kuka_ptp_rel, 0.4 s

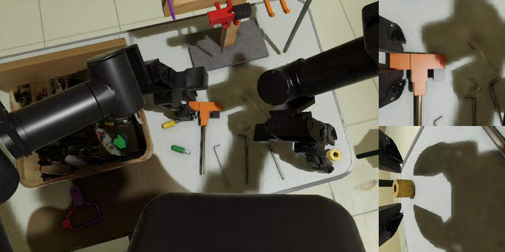R joints -91 -32 141 -100 -138 78 -54, 173 -381 -2, -32 -64 -71, 90 -44 0, 50. L joints -72 26 -98 -92 30 34 -43, 397 -42 -17, -12 -45 -89, -96 27 0, 26. Camera 156 24 780, 23 -5 -97, -23 -97 0

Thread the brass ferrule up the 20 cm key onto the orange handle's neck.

R: PTP_REL {A1 -0.08, A2 0.31, A3 1.54, A4 -0.40, A5 3.27, A6 -1.29, A7 3.15}
R: GRIP(50.6)
L: GRIP(0.0)
